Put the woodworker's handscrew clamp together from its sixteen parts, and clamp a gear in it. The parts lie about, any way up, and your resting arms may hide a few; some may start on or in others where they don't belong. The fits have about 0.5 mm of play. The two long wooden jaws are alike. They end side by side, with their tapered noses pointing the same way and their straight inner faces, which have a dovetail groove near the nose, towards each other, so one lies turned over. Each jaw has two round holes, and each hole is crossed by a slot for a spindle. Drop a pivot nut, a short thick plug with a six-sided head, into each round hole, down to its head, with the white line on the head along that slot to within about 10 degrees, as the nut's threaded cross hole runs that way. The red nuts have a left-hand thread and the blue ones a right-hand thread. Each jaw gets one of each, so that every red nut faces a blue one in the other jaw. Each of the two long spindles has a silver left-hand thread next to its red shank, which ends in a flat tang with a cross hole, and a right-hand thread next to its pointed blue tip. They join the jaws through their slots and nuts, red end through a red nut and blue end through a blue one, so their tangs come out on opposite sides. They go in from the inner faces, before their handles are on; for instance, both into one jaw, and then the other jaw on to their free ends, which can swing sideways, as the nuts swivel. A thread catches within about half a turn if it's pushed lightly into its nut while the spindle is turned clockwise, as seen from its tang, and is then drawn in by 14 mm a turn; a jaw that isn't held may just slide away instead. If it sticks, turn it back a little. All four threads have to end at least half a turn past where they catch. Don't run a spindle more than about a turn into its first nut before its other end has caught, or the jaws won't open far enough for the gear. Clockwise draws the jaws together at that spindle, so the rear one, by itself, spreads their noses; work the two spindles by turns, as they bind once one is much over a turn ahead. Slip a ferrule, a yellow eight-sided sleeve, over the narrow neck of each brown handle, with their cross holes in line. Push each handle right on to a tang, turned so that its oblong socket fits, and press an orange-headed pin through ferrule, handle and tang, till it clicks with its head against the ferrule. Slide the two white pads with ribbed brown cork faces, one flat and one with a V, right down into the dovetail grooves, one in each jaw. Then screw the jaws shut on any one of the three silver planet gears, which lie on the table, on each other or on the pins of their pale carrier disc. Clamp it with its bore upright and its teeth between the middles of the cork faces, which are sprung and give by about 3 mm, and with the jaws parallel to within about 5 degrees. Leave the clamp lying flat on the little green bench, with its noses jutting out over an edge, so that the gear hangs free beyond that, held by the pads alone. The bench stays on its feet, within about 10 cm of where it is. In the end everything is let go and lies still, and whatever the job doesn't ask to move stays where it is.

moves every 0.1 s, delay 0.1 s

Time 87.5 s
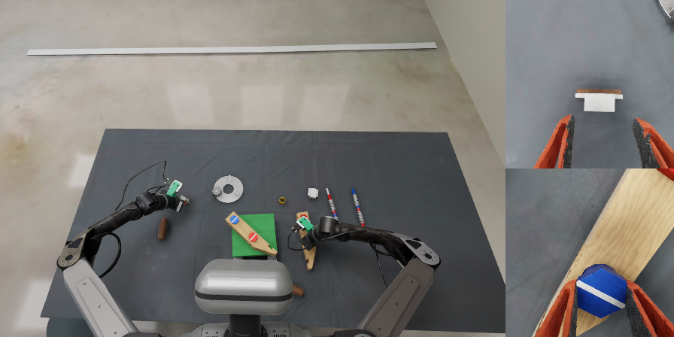C560 R551788332490599513580500561032 L417786378525586544587500451042

R500506500 L505510507
R500504500 L504509507
L504509507
L503506504
L503502502
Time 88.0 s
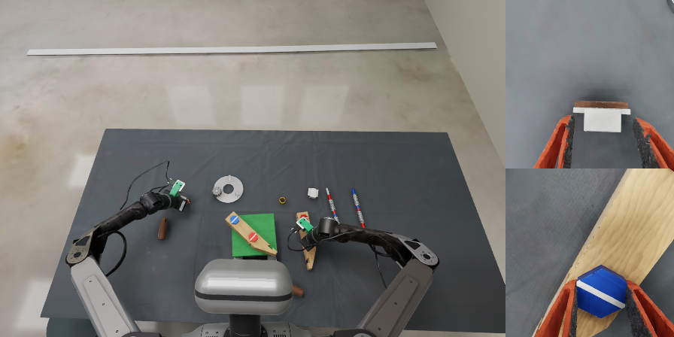C560 R551790332490599513580500560032 L419791380525587544587500451042

L501500502500500501460
L500500502500500501460
L501500502500500500473
L501500502500500500475
L500500502500500501475
